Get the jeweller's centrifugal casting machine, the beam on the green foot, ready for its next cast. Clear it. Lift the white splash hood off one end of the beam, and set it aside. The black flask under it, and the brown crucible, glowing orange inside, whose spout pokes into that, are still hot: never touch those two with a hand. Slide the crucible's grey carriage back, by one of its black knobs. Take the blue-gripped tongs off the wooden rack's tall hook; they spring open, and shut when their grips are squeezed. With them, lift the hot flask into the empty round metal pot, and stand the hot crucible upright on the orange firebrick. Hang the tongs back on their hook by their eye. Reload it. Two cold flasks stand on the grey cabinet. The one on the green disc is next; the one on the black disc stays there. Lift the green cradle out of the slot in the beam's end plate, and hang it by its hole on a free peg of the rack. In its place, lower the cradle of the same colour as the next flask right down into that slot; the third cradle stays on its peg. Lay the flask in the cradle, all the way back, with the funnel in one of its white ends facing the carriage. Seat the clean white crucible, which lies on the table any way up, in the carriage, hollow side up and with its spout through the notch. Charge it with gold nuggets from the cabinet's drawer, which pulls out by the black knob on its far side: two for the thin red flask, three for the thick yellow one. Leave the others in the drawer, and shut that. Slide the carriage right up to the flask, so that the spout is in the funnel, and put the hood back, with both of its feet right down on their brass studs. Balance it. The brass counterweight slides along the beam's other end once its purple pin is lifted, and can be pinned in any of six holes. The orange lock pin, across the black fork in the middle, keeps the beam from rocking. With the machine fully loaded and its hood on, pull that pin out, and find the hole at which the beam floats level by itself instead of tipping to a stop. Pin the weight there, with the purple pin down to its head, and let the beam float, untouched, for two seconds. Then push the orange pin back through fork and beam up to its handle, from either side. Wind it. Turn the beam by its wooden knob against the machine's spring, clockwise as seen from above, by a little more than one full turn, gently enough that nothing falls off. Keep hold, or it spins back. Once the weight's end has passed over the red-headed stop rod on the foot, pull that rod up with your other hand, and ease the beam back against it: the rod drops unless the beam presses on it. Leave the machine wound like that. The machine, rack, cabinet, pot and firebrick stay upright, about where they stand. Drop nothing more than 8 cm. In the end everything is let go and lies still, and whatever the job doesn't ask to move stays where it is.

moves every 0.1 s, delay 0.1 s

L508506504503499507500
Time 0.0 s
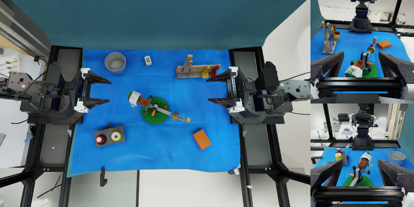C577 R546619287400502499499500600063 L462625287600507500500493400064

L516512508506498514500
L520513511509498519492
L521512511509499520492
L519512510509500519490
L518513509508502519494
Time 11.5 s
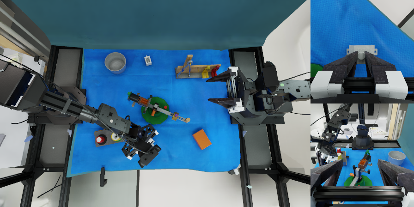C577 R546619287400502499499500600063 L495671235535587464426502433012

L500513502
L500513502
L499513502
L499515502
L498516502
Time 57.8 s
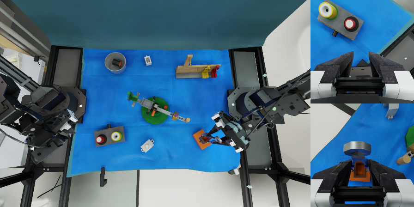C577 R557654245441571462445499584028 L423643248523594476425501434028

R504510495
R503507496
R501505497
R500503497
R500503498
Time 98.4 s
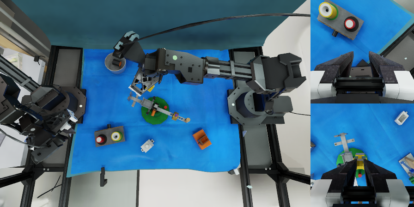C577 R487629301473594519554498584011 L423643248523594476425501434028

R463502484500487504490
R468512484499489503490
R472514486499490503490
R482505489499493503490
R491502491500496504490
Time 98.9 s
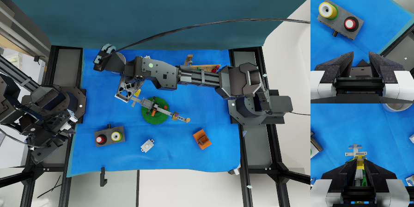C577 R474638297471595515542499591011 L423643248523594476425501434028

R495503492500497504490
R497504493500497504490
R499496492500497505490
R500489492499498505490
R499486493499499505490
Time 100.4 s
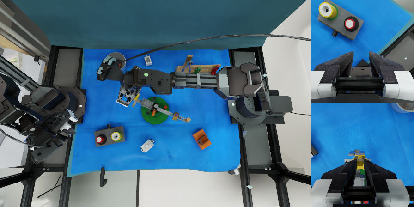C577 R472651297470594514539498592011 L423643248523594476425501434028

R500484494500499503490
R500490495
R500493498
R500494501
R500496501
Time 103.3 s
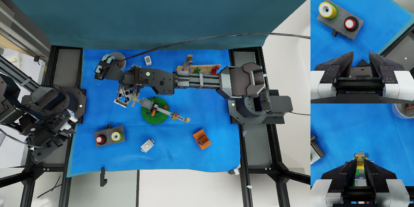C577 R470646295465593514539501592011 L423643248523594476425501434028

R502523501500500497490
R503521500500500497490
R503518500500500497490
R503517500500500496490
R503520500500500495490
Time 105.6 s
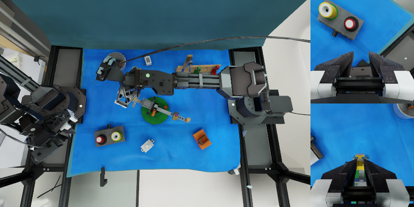C577 R470650295464592513539502592011 L423643248523594476425501434028

R504518499499500493490
R504519500500499494490
R502519500500499495490
R502518500500499496490
R502519500500500495490
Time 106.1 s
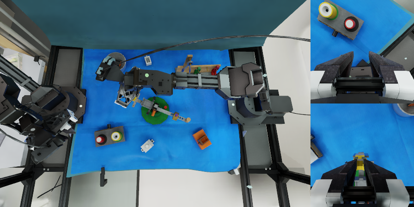C577 R470650295466593513539501592011 L423643248523594476425501434028

R502519500500500495490
R502518500500499496490
R502517499500499496490
R503518500500500496490
R503506499501500499490
R504493498503500502490
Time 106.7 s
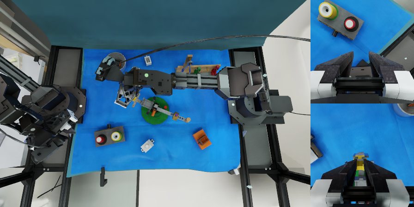C577 R470650295466593513539501592011 L423643248523594476425501434028

R506496498
R506498498
R504500497
R503501497
R502499497
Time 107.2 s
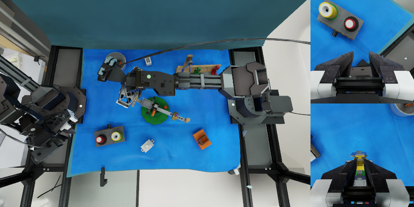C577 R472650296466593516540499592011 L423643248523594476425501434028

R502498498
R502496499
R502497499
R501497499
R501498497
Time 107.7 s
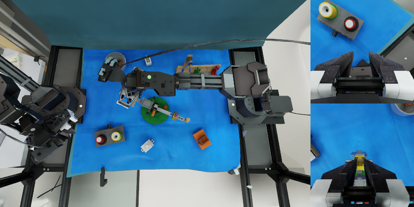C577 R472650296466593516540499592011 L423643248523594476425501434028

hold
hold
R500500498
hold
hold
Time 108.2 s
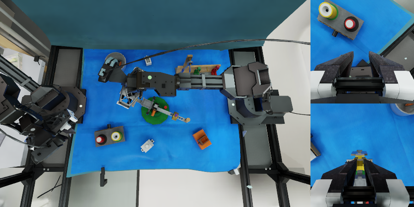C577 R472649295466593516539499592011 L423643248523594476425501434028

hold
R497501500
R494501501500499501490
R494502500
R495503500
R496506501
R496508501
R497511501
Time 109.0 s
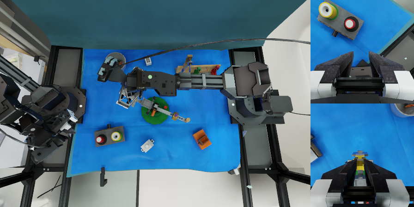C577 R472648295464592516539500592011 L423643248523594476425501434028

R499513501
R499511501
R500512502
R499513502499500499490
R500511502
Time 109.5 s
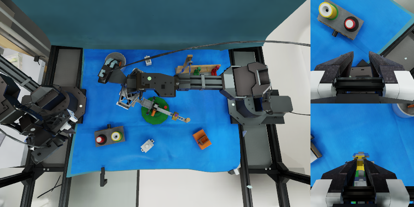C577 R471651295464592515539500592011 L423643248523594476425501434028

R499512503
R499514503499500498490
R500514503
R500514502
R499516502500500497490
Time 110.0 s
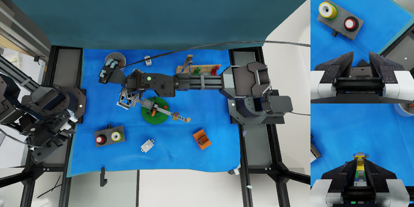C577 R471652295464592515539500592011 L423643248523594476425501434028

R500516502499500497490
R500517501499500497490
R499514502
R499514501
R500512501
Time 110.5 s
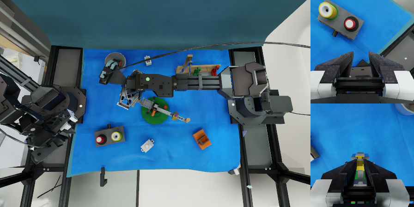C577 R471655295466593514539500592011 L423643248523594476425501434028

R500510501
R500510502
R501511501
R501511501
R500508501
R500504501
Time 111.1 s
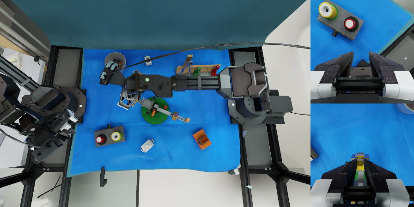C577 R471657295467593514539500592011 L423643248523594476425501434028

R500502501
R500501501
hold
hold
hold
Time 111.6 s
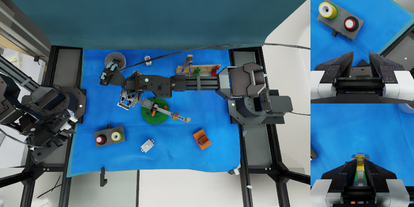C577 R471658295467593514539500592011 L423643248523594476425501434028

hold
hold
R500499500500500500518
R500499500500500500518
R500499500500500500514
R500498500
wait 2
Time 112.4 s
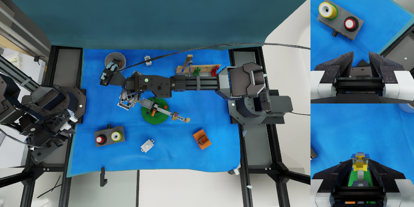C577 R471658295468594513539500592028 L423643248523594476425501434028

hold
R506484499500499500500 L508494501495503497500
R513472498500498500500 L516489501489507495500
R513468499 L516490503490505495500
R523473497500497502500 L514490502490503496506
R534485495500495501500 L512492500490505497506
R541489494500494501500 L514491501489505497500
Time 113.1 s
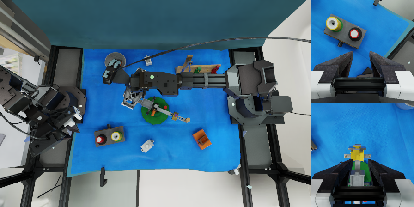C577 R477652295469594513536499593028 L429639248526589462419499441031

R529491494500496501500 L510494501492502498500
R530493494499496501500 L510496500492503498506
R536495492499494500500 L511497499491506497506
R541493492500493501500 L514498502489505497500
R530494493500496501500 L510499501492502499500
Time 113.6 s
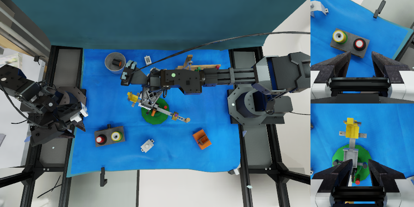C577 R493650293468594510528499596028 L435636249529581449414498449038

R530496493499495501500 L509502500491503499506
R536498492499494500500 L509505498490506498506
R542497491499494500500 L513506501489505498500
R530497493500496500500 L510504500491503499500
R530499493500496500500 L508509499491504499505
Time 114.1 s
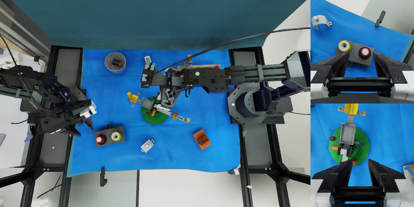C577 R507647292466594508521500598028 L440636250529572438411497455044

R535500492499494499500 L510514498490506498505
R541499491499493499500 L512518500488506498500
R530500493499496500500 L509512500491503499500
R530503494500496499500 L508517499490503499505
R535502492500494499500 L510525498489505498505
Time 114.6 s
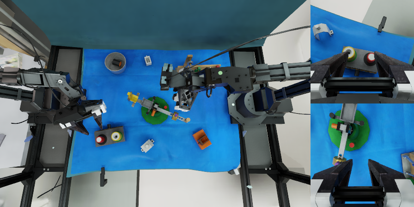C577 R522645290465594505514500599028 L446642251527562426407497464050

R542502491499493499500 L512531500488505498500
R530503493499496499500 L508521500491502499500
R530504493499496498500 L507522499491502499505
R536505492500494498500 L509527499489504498505
R540504491500494498500 L511530500488505498500
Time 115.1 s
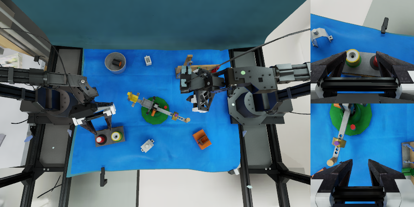C577 R537644288464593502506500600028 L451655251523552418404499472056

R531506493499495497500 L507521500491503499500
R526506493499496497500 L505517499492502499505
R524507495499497497500 L504515499492502499505
R522507495500497497500 L504514499492502499500
R519508495500497497500 L503511499493502500500
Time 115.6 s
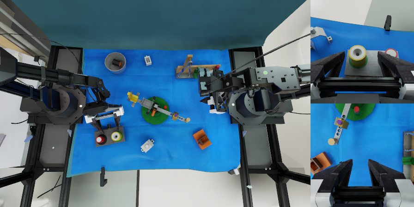C577 R548642286464593500501500600028 L454664252520543412403499477060

R515507495500497497500 L503507499494502499500
R513508496499498497500 L503504500495501499500
R511508497499498497500 L503502500496501498500
R510509497500498497500 L503502500496501498500
R511509497500498496500 L502502499496501498500
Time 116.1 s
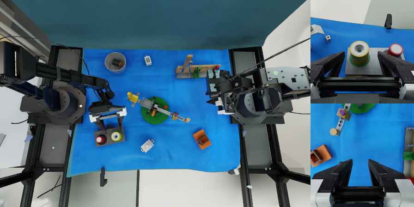C577 R554642285463593499497500600028 L456669252518538409402498480061

R510508497500498497500 L502502499496501499500
R508508497499499497500 L502499499497500499500
R504509497499499497500 L501497499
R502509498500499496500 L500495499
R502510498500500496500 L499495499
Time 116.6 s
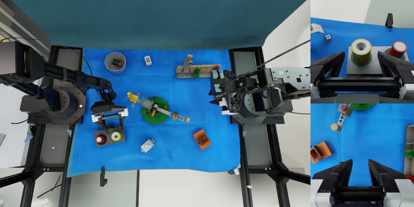C577 R556642285463593498496500600028 L457671252517537409402498481061

R501510498500500496500 L499495499
R500509498500499497500 L499495499
R501507498 L499496500
R501505499 L499497500
R500503499 L499498500
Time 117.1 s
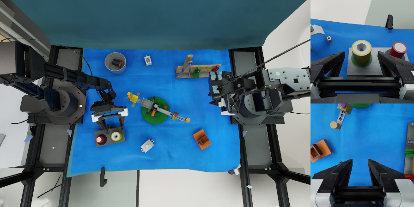C577 R556643285466594498495500600028 L457670252518535408402499480061

L498499499
hold
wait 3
L501506495
L501511491
L502514489500500500500
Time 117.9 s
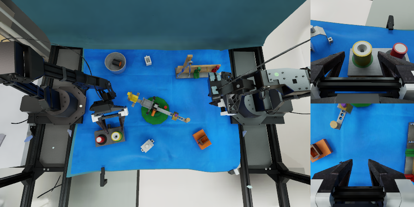C577 R556644285466594498495500600028 L457670252519535408402500480061

L500514488
L500512490
L500510491
L499510492
L499508494
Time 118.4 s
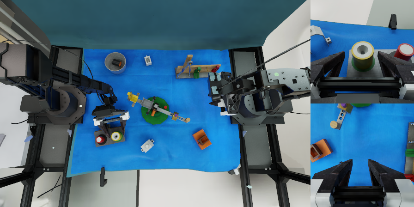C577 R556644285466594498495500600028 L458674248520535408402501480061

L499509494
L499509493
L499508494
L498505495
L498504497
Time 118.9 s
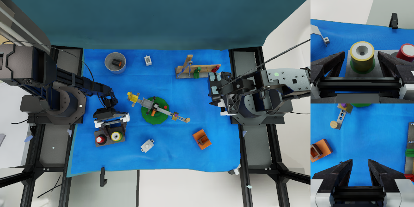C577 R556644285466594498495500600028 L458676246520535408402501479061

L498503498
L499504498
L498504498
L499502498
hold
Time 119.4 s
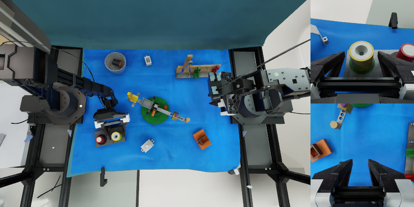C577 R556644285466594498495500600028 L458677246519535408402500480061

hold
hold
hold
L499500500499500500469
L500500500500500500469
L500500500500500500481
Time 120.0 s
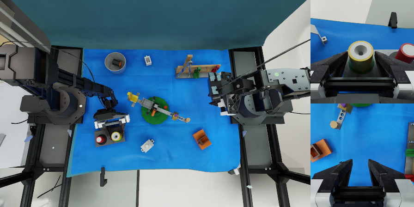C577 R556644285466594498495500600028 L458677245519535408402500480043

L501499501500500500493
L500500500500500500493
L500500500500500500493
L500485501
L501471501
L505464507505497503490
L509465512510494506490
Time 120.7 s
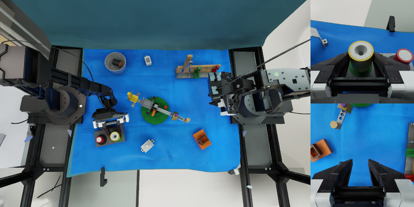C577 R556644285466594498495500600028 L457671246518537409402495479038

L513472517514492508490
L516477520516491508490
L517479522517491508490
L519479523517491508490
L518479522517491508490
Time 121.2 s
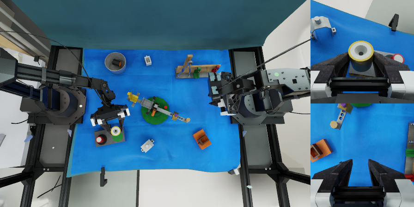C577 R556644285466594498495500600028 L461662254519560422408483464038

L518479521517491508490
L518478520518492507490
L518477519518492507490
L518476520517492508490
L517476520517492508490
